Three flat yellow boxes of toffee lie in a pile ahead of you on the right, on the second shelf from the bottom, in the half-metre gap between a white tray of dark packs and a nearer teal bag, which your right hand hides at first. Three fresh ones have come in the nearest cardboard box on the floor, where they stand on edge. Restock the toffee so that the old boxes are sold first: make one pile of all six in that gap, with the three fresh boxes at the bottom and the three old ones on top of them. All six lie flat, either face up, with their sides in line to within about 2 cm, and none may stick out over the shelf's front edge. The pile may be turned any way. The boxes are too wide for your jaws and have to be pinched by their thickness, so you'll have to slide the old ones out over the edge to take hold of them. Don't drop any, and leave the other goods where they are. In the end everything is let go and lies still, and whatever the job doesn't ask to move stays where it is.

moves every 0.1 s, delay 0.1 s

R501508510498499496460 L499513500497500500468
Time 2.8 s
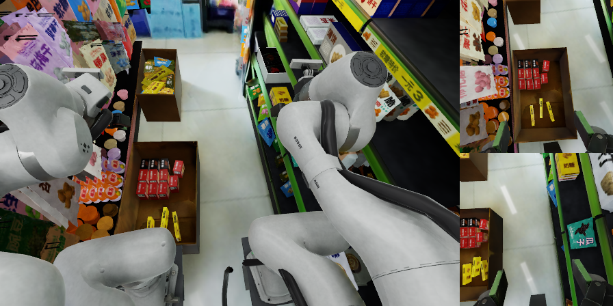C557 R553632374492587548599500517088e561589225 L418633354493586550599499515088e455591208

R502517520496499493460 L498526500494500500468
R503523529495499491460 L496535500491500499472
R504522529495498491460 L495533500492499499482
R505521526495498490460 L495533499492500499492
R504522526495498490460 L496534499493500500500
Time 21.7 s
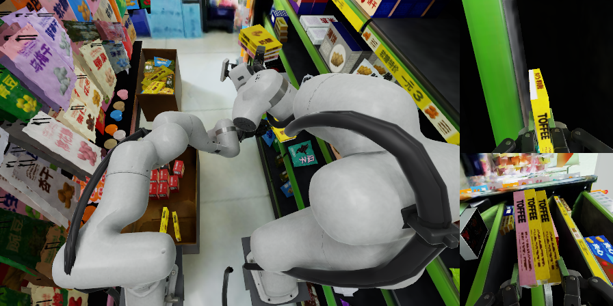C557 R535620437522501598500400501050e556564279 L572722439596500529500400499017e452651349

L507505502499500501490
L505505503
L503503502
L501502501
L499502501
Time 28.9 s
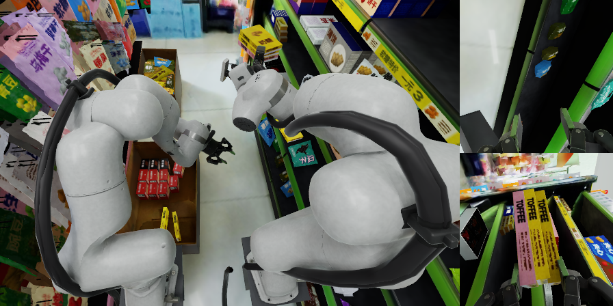C557 R535620437521501598500400501050e556564279 L513736393570571498561441552057e441596332

L473511480493504511500
L473511480493505511500
L473512481493505512500
L474512481493504512500
L473514481494504512500
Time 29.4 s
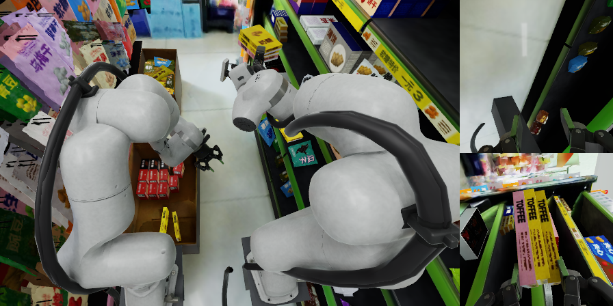C557 R535620437521501598500400501050e556564279 L498742382554583485575461554057e445592329

L472514481495505512500
L473515481496505513500
L475515481496505513500
L475516482497505512500
L474517483498505512500
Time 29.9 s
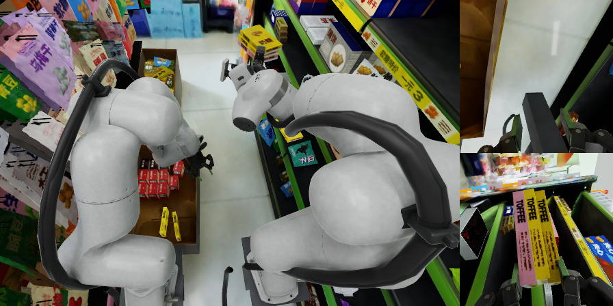C557 R535620437521501598500400501050e556564279 L484749372534590474585482550057e451591329

L473519484499505512500
L475520483500505512500
L476520484500505510500
L476521483501505509500
L477522484502505508500
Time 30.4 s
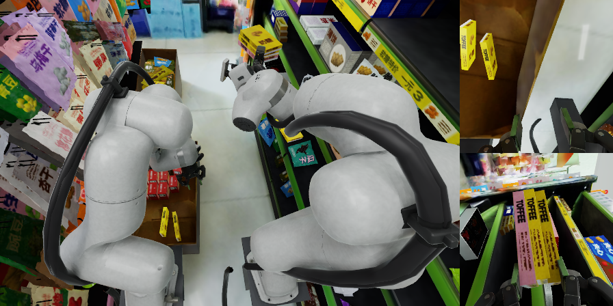C557 R535620437521501598500400501049e556564279 L470758363514594470590500543057e457594330

L478523484503505508500
L479523485503505507500
L479524485503505506500
L480525485503504504500
L481526485504504503500
